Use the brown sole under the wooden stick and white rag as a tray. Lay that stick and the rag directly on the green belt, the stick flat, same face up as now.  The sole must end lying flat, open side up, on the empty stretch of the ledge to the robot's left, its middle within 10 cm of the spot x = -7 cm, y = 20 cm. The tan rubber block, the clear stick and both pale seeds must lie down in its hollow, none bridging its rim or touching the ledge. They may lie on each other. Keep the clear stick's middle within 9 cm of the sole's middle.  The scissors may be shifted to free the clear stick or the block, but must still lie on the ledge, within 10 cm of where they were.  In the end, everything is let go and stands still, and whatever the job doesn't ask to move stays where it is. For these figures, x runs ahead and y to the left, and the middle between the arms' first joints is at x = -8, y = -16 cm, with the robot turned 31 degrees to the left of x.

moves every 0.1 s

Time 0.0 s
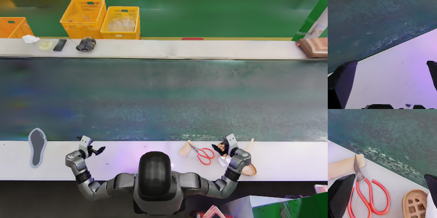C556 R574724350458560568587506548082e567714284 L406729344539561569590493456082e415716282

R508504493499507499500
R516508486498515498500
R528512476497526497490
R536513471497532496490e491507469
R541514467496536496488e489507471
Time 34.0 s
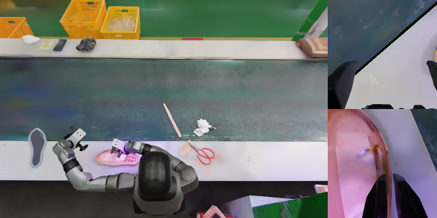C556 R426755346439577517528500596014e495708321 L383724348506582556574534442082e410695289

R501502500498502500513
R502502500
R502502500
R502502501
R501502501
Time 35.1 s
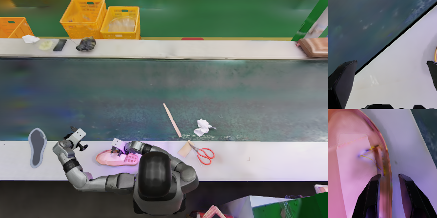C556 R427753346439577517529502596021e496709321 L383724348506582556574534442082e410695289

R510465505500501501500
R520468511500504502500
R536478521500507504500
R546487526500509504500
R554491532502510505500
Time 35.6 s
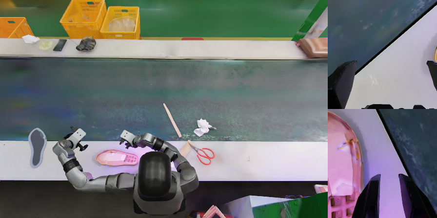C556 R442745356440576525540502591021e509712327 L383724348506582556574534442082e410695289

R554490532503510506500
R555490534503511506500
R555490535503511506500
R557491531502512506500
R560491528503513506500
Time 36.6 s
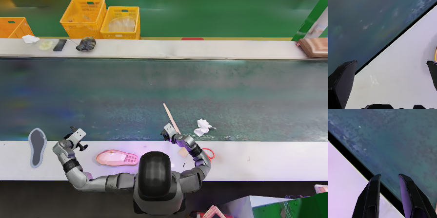C556 R502746370451570552575503566021e551721313 L383724348506582556574534442082e410695289

R559494471502512501500
R553494465502511501500
R549495464502510500500
R542494466503508500500
R540493469503507500500
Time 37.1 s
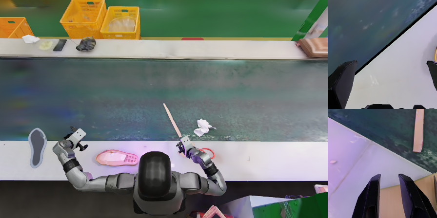C556 R525749351461572558585505552021e564718287 L383724348506582556574534442082e410695289

R539493472503507500500
R540494474504508499500
R541496472503508498500
R544497471503508497500
R547497468503508497500
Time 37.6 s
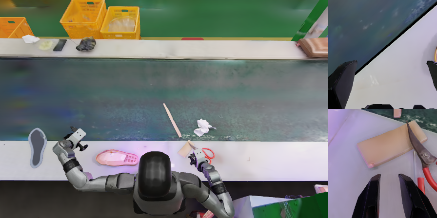C556 R543750334469572562592505539021e563708262 L383724348506582556574534442082e410695289

R550499466502508497500
R543500471501507496500
R534500478501505497500
R519500488501502498500
R511500493
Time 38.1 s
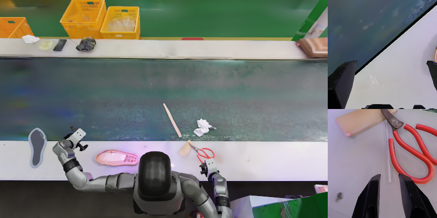C556 R556750324476571566595503531021e556702251 L383724348506582556574534442082e410695289

R505500496e502492500
R504501496e503492500
R503501496
R502501497
R502501497
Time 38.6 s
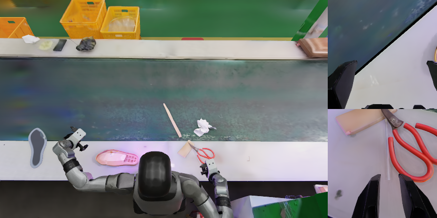C556 R556750323476572566595502532021e556700250 L383724348506582556574534442082e410695289

R502500498
hold
hold
hold
hold
R499510502499499500500
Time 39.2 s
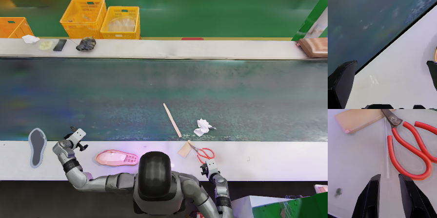C556 R557751323476572565595502532021e557700251 L383724348506582556574534442082e410695289

R497520503499497500500
R496523504500497499496
R496521503499497499500
R496515503
R497512503
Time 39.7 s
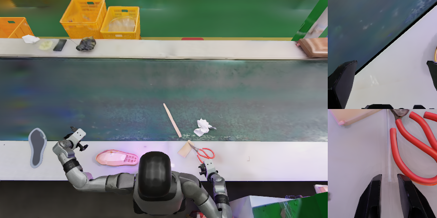C556 R556758325475572564594503534018e558705253 L383724348506582556574534442082e410695289

R497509504
R497508504
R497505503
R498503501
R498502501500500500482
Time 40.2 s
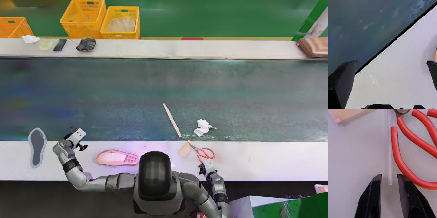C556 R555760326474572564594502535012e558707255 L383724348506582556574534442082e410695289

R498502500500500500482
R499502500500500500495
R499502500
R499502500
R499502499
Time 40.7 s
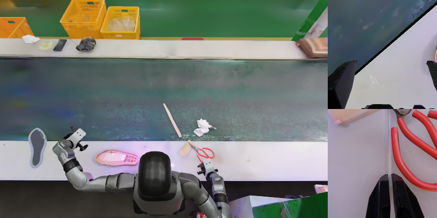C556 R555760327475572565594502535004e558707255 L383724348506582556574534442082e410695289

R499502499
R499502499
R500502498
R500501498
R500501498
R500502498
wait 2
R499499494
R499497489
R497494484
R494491483
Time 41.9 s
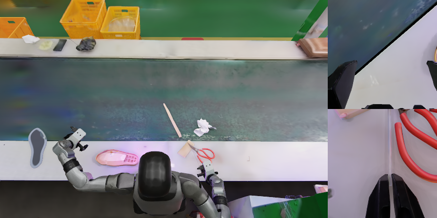C556 R554760322475573563594503533004e557705252 L383724348506582556574534442082e410695289

R492474491
R491457500503498500496
R476454518504494501496
R463460531505491502496
R452475539504488503496
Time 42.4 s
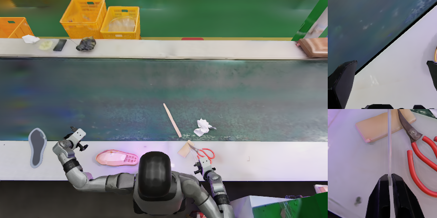C556 R546746327471572563591502541004e559699254 L383724348506582556574534442082e410695289

R449486539502487504496
R451494533500488504496
R456499527498490505496e518511555
R460500523498491504496e511509553
R463501524498492504496
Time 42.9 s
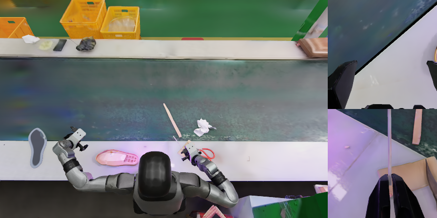C556 R526743344457568559582503557004e569706278 L383724348506582556574534442082e410695289

R462500525498491504496
R462501525498491503496
R457501526497489503496
R453502527497488503496
R444501525497485502496
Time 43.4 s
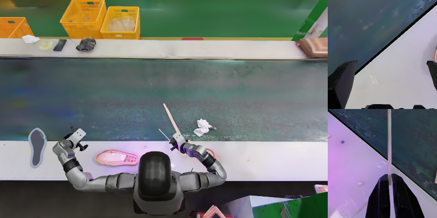C556 R506742357443566549571509570004e562714303 L383724348506582556574534442082e410695289

R438501522498483502496
R432500511498481501496
R431501501497481499496
R432500486497481498496
R435500477498482498496
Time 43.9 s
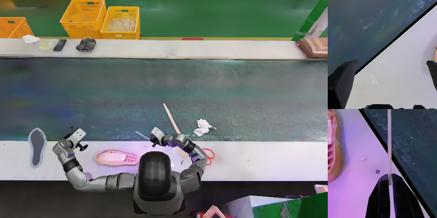C556 R474743357431568525546515588004e542717324 L383724348506582556574534442082e410695289

R439499467498483498496
R441497462499483497496
R442497458499483497496
R442497455498483497496
R444498457498484497496
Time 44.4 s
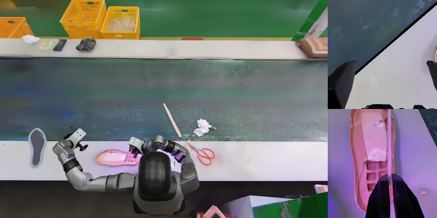C556 R447745338431573501521518596004e520717328 L383724348506582556574534442082e410695289

R446499460499485497496
R457499470500489498496
R466498479501492499496
R481496491501496500496
R489494498
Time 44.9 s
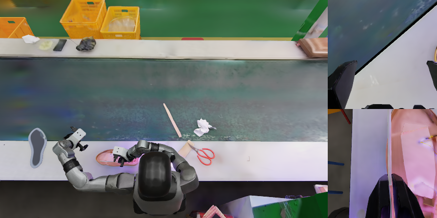C556 R432747325436576489507520598004e503711326 L383724348506582556574534442082e410695289

R494492502
R494491502502499503496
R494491501502499503496
R494491501502499504496
R496493500
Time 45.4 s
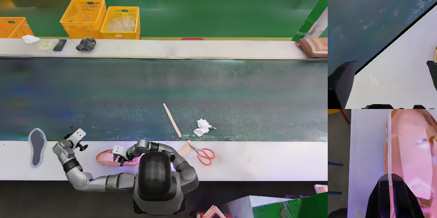C556 R431746326435575490507519598004e503711326 L383724348506582556574534442082e410695289

R497494500
R499497501
R499498501
hold
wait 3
R502512502
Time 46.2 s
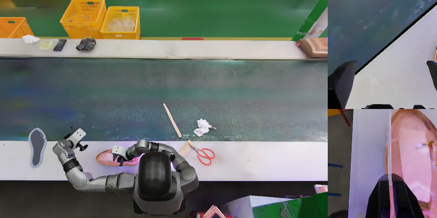C556 R430745326434574490506519598004e503711326 L383724348506582556574534442082e410695289

R504523503500501500496
R504527502
R503523502
R501517500
R501515500
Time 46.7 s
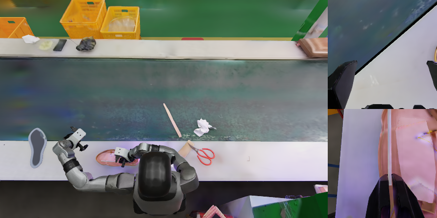C556 R431753327434574491507518598004e505714325 L383724348506582556574534442082e410695289

R501510500499500499514
R501506499499500499508
R501503498
R500502497
R500502497
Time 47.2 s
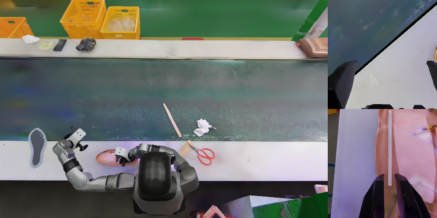C556 R431754328434575491508519598012e505715325 L383724348506582556574534442082e410695289

R500502497
R500502498
R500502499
hold
hold
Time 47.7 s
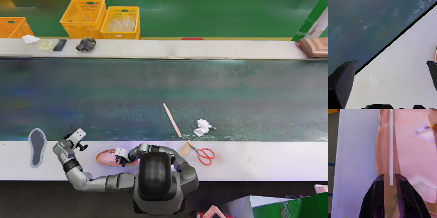C556 R431755327434575490507519598012e505715325 L383724348506582556574534442082e410695289

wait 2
R500486500
R501472500
R512463506501504502500
R523464513502508503500
R540472523504513505500
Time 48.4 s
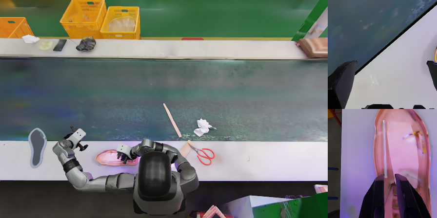C556 R437745331433574497514517597012e510715326 L383724348506582556574534442082e410695289

R549479527506516507500
R560484534509519508500
R564482535511520508500
R568482534511520507500
R569482531510519506500e566499485
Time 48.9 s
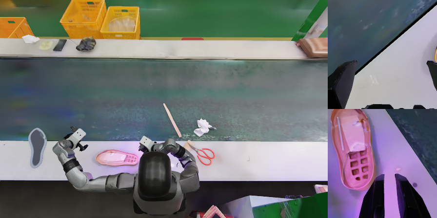C556 R467740345431567528544508589012e534724320 L383724348506582556574534442082e410695289

R572484527509518505506e569491480 L513501500500502498500
R571484522508517505506 L526502501500504496500e500498486
R571484517506516505509 L545500504501507493500e500501481
R573484519506516503506 L556497508503508491500
R576484517506515502510 L567495509503509490500
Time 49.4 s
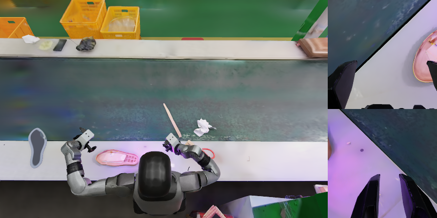C556 R502737353440563550567505574024e560718303 L398727347517583553572526436082e410695284

R577485515505514502508 L572498507501509489500
R579483515506514501511 L577501505500510488500
R580483516506514500508 L578504503498509488500
R583483516506515499511 L579506501497509488500
R585484516505515499508 L578508499495509488500
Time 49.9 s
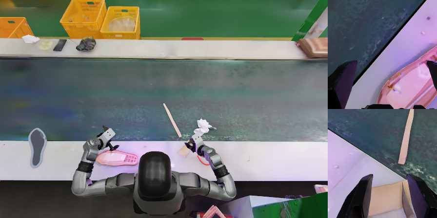C556 R537735355451561563582506557041e569707283 L431726349538578549565515425082e410697285

R586485515504515498511 L575509498494509488500
R587487513503515497508 L571511496493508488500
R584489511502514497511 L567514495492507488500
R580491509501514498507 L565516494491506489500
R564493506501511498507 L564517493490506490500e510528545
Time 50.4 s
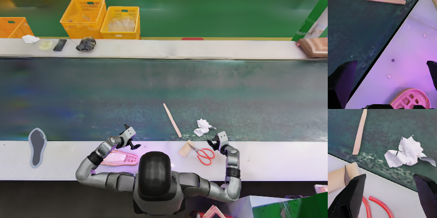C556 R571731358466559573592504539057e571703281 L462726350557571541556503417082e412697298

R549494504501508498500 L564520491488507491500e518536549
R527496501500504498500 L562518493489507493500
R514496501500502498500 L561515496491506494500
R505496500 L565515498493504495500
R504495501 L568515500494502496500
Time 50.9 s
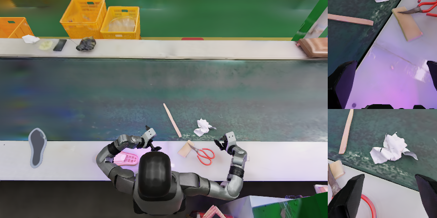C556 R580732359469559575594505535059e571703283 L492731348569567527547487413082e426710319

R504495501 L569517501495498500500
R504495501 L568519502497494502500
R503496501 L560522502498489507494
R502497501 L551524503500484511494
R501498500 L543525503500480515494e566511502
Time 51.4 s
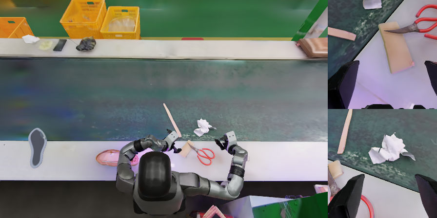C556 R581730359470559575594503535059e571702283 L520740348559573534560488421077e452717329

L539526503500478517500e569508493
L531522503500481515500
L522518506501483514500
L512509505502490508500
L507502501502497504500
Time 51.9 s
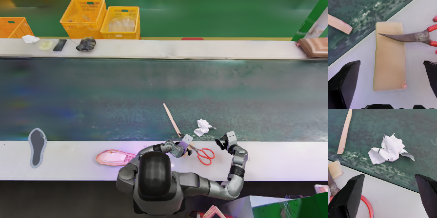C556 R581730359471559575594503535059e571702283 L531748348536583544578499438075e473718325

L504498500
L506496498
L506495497
L507495497502502499500
L505496497
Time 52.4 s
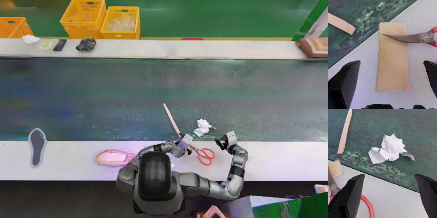C556 R581730359471559575594503535059e571702283 L531748349534582545578501438075e473717325

L504497498
L503498498
hold
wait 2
L502512501495501503495
L504525501491501507495
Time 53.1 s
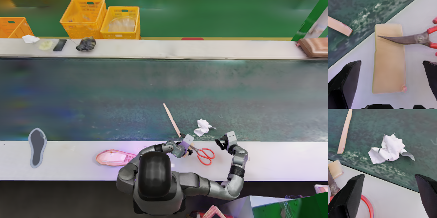C556 R581730359471559575594503535059e571702283 L533749348535583543577501436072e475717325

L502532503490500508500
L499532504492499507500
L498525505496499504500
L499519505499499502500
L498511504500499501468
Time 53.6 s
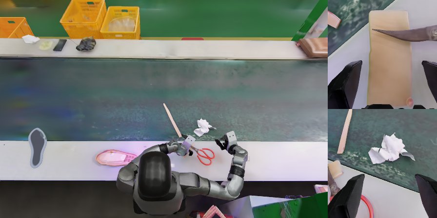C556 R581730359471559575594503535059e571702283 L534759349529589536577501436064e479714324

L498506502500499501468
L498503500499499501481
L499502500499499501489
L499502500499500500490
L498502500499500500489
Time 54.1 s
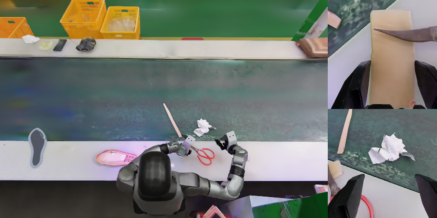C556 R581730359471559575594503535059e571702283 L534760350528589537577502436049e480714324

L499502500
L498502500
L498502500
L499502500
L498502500
L498502500
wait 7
L491501502
L484501504
L477500504
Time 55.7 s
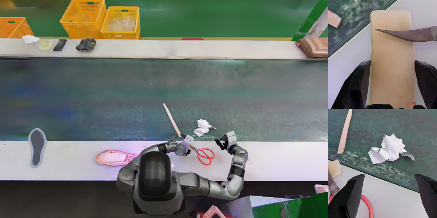C556 R581730359471559575594503535059e571702283 L532760350531588535577498436050e476715325

L472500506
L470499507
L471498507
L472491509502505500490e476508501
L473484510504510499490e473504503
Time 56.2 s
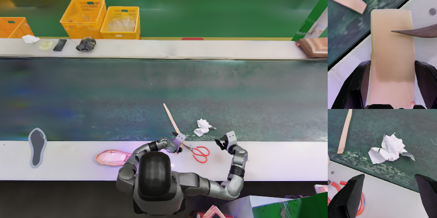C556 R581730359471559575594503535059e571702283 L519760353530589534575500434050e465718327

L476474514507516496490
L483465515508521492490
L483465513508522492490
L480468511508521494490
L469472511508517497490
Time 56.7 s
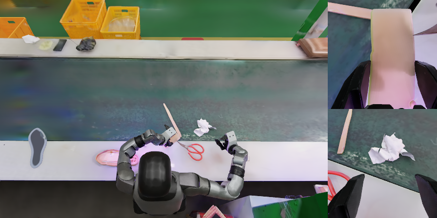C556 R581730359471559575594503535059e571702283 L506750360545584531555502416049e448712330

L463474510509516499490
L455476509509514500490
L454477508509513500490
L450481502508513500490
L448484496507514499490
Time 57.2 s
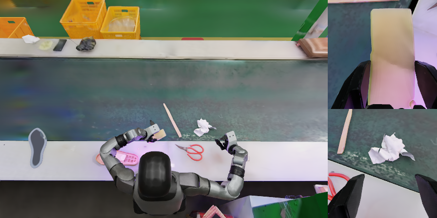C556 R581730359471559575594503535059e571702283 L481743363549582529540509409049e428701324

L445488487505515499490
L445491481503516499490
L447494477501515499490
L448496475500514499490
L448498475500513500490
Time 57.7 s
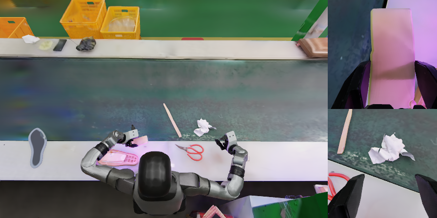C556 R581730359471559575594503535059e571702283 L454743353554583517521506402049e414693306

L449499474500513500490e493492472
L449500474500512501490
L447498476501511501490
L447496479502510502490
L446499476500510502490
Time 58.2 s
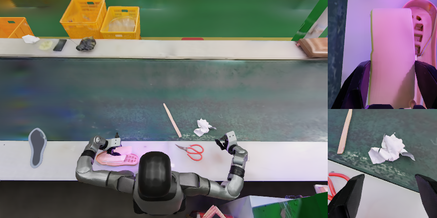C556 R581730359471559575594503535059e571702283 L432746339555584502503500400049e411692298

L454499479500507502490
L462499485501505502490
L478498493
L488497500
L494496502
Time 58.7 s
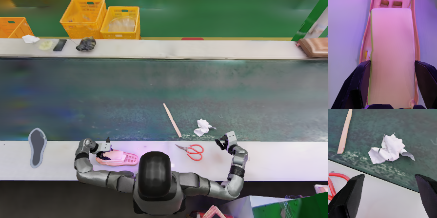C556 R581730359471559575594503535059e571702283 L421747334553585496495499400049e411694298

L496497503
L497497503
L497497503
L497497503
L498497502
